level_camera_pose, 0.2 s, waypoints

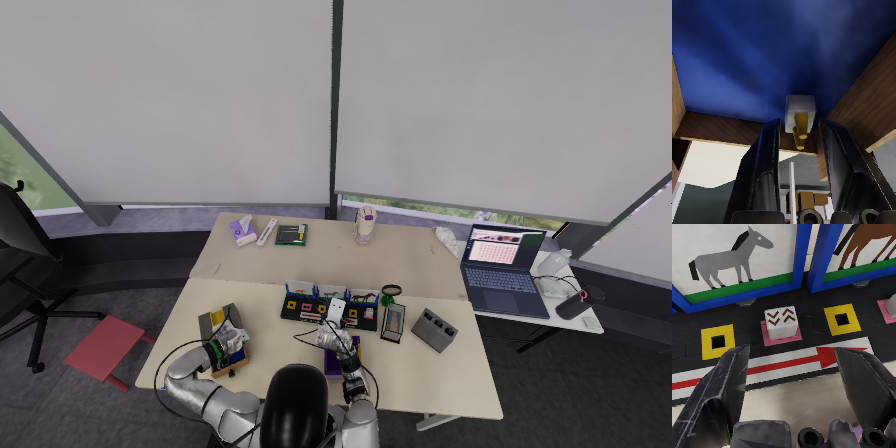R 32 939 409, 21 68 70, 95 2 -30, 54. L -355 983 256, -23 94 -25, 69 -2 -72, 24. Camera 1019, 2 74 67, 100 -3 0
R508735352521568570595502470054 L411746314477594475569498428024

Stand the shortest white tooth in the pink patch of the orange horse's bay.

R508735352521568570595502470055 L411747314476594476566498425023
